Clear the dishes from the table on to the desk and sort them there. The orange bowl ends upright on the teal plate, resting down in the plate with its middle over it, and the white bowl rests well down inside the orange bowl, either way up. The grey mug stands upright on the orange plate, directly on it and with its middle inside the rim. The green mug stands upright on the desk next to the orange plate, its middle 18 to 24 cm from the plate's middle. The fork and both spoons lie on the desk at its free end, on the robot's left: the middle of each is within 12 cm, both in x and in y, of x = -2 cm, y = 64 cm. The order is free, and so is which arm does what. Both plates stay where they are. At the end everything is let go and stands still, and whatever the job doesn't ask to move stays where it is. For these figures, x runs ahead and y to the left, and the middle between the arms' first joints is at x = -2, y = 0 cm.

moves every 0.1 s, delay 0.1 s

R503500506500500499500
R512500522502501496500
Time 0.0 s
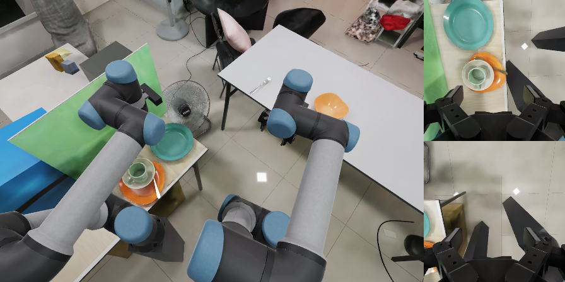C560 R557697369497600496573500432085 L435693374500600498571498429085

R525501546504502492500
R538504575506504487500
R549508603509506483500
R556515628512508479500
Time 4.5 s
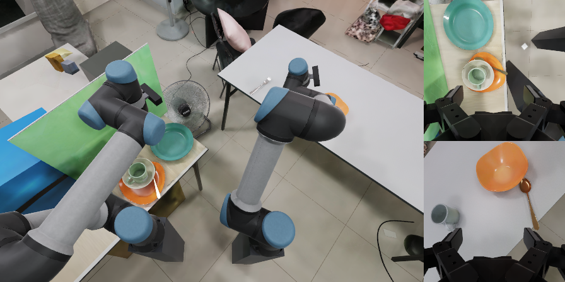C560 R624744468543584532499536407085 L435693374500600498571498429085

R589568504525536513500
R587568497526535513500
R588570492526535513500
R584568488526534513500
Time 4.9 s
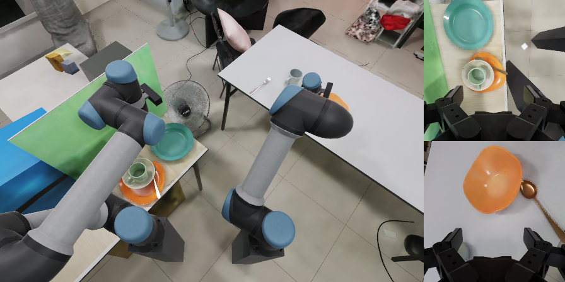C560 R646761469545582536467553422085 L435693374500600498571498429085

R572559486522529511500
R554545487517522508500
R536529490511514505500
R521517494507508503500
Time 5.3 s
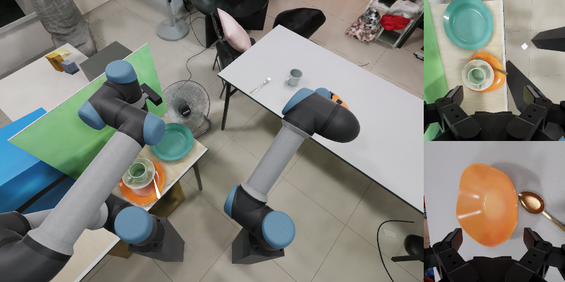C560 R663775465548578540445562444085 L435693374500600498571498429085

R512508496504504502500
R507504498
R504502499
R503501499
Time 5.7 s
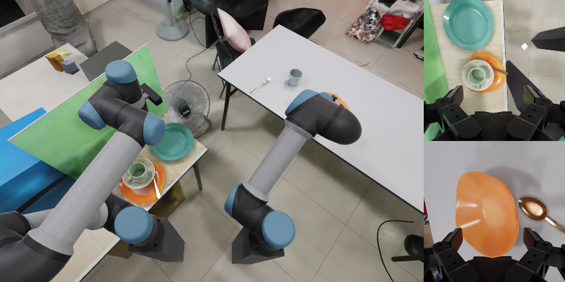C560 R666779464548578541441563450085 L435693374500600498571498429085

R502500499
R502500499
R502500499
R502500499
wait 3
L500503502
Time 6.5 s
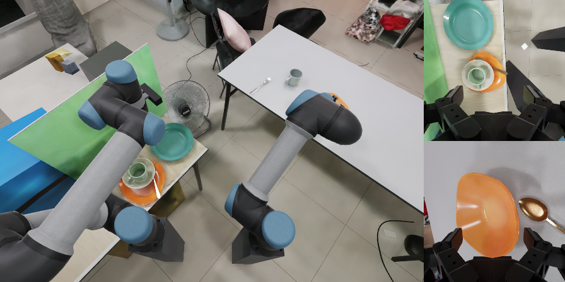C560 R667779464548577541441563450085 L435693374500600498571498429085

L500512506
L500526513
L499544519500499500500
L497562525
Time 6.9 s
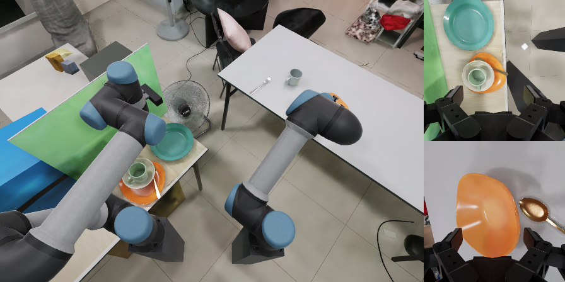C560 R667779464548577541441563450085 L435695375500600498571498429085

L493580527500498500500
L489594526
L483606521501497500500
L478613512
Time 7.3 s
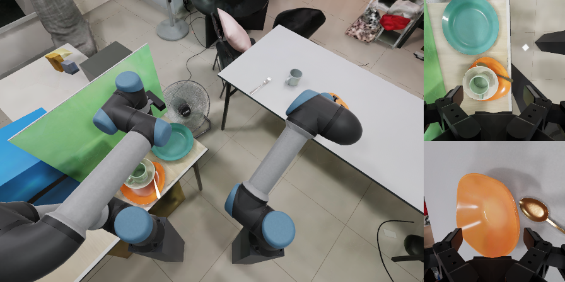C560 R667779464548577541441563450085 L435713381500600498572498430085

L472617502501497500500
L467616490
L464612478501497501500
L463604468
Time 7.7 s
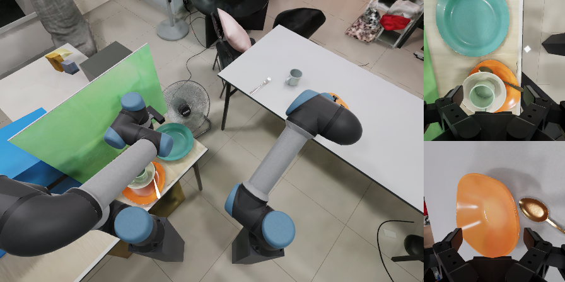C560 R667779464548577541441563450085 L428744383501600499573499432085

L463593460501497501500
L465581454
L468567452
L472554454500498500500
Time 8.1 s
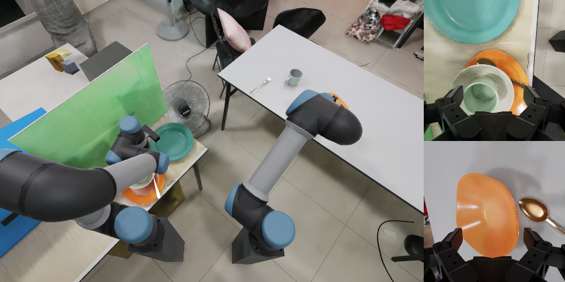C560 R667779464548577541441563450085 L420764376500600500575500433085

L477540460
L483528470
L489517480
L494510488
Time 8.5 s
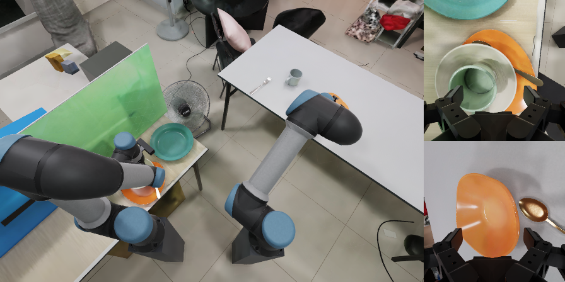C560 R667779464548577541441563450085 L413775366500600500576500435085

L497505494
L499502497
L499501498
hold
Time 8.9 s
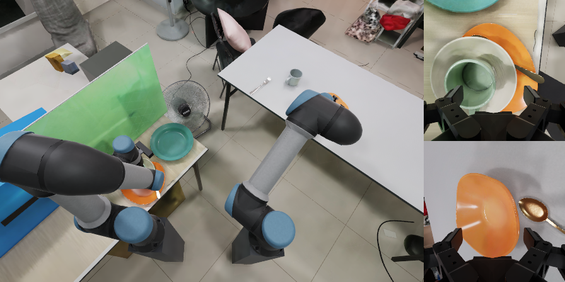C560 R667779464548577541441563450085 L413776364500600500576500435085

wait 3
R495501499500501500500 L500501500500500500494
R490502498500503500500 L500502500500500500494
R485503497500504500500 L500503500500500500486
R482504497500505500500 L501504500500500500486
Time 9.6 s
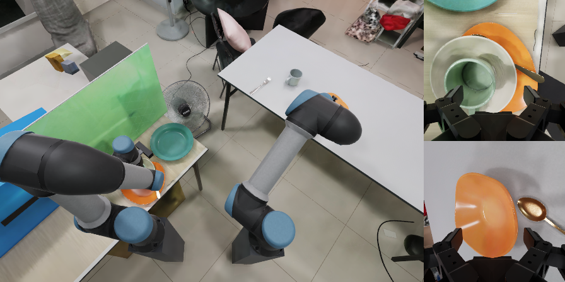C560 R665779464549578540440563451085 L412777364500600500576500435081

R484507497500504499487 L501505500500500500479
R486509498500503499487 L501506499500500500481
R491513499500502499472 L501507499500500500475
R494517499500502500472 L501508499500500500478
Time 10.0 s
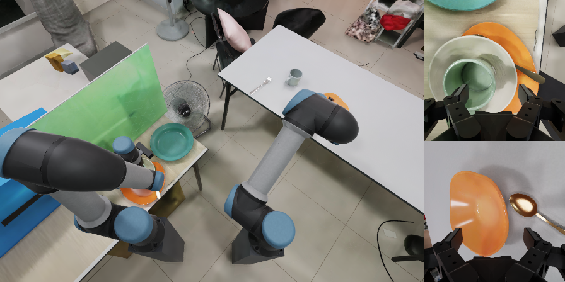C560 R662781463550578538439563452079 L412778364500600500576500435068

R497519499501501500469 L500508500500500500476
R499521500501501500471 L500509500500500500481
R501520501501500500475 L500510500500500500484
R502519503501500500478 L501510500500500500489
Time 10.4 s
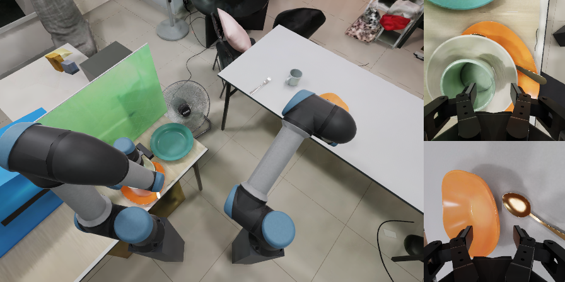C560 R661786463550578538438563453051 L413779364500600500576500435046

R504517504501500500487 L501511500500500500494
R506516506501500500489 L501511500
R508515507 L500512500
R509514507 L500512500
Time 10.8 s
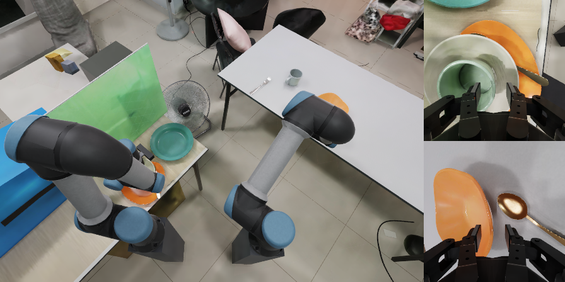C560 R661791463550578538438563453032 L413782364500600500576500435038

R510513507 L500512500
R511512507 L500512500
R510508506 L501509500
R508505504 L501506500
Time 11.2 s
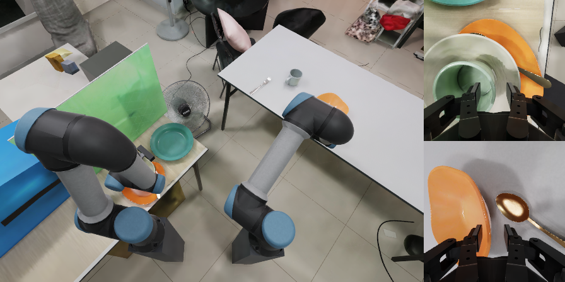C560 R663795465550578538438563453032 L413785364500600500576500435038

R506502503 L501503500
R504501502 L500502500
R504500501500500500468 L500501500500500500462
R503499501500500500468 L500501500500500500462
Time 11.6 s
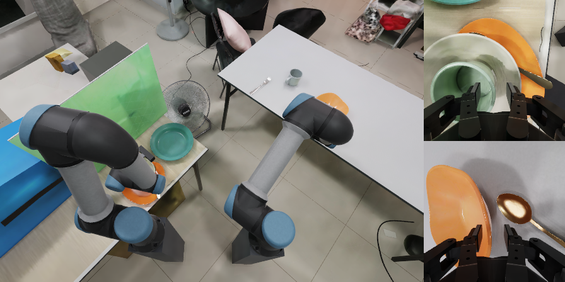C560 R663795465550578538438563453032 L413786364500600500576500435038

R503499500500500500468 L500501500500500500462
R503499500
R503499500500501500482 L500500500500500500472
R503499500500501500493 L500500500499500500488
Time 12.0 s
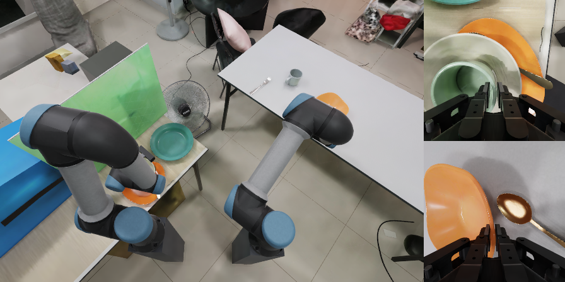C560 R664796466550578538438563453007 L413786364500600500576500435009

R503499500500501500493 L501500499499500500491
R503499500500500500493 L501500499499500500491
R502499500 L501500500500500500491
R502499500
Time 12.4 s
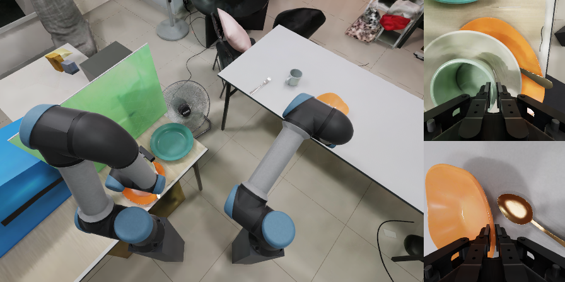C560 R664795466550578538438563453007 L412786364500600500576500435009

R502499500
R502499500
R502499500
R502497500 L501494500
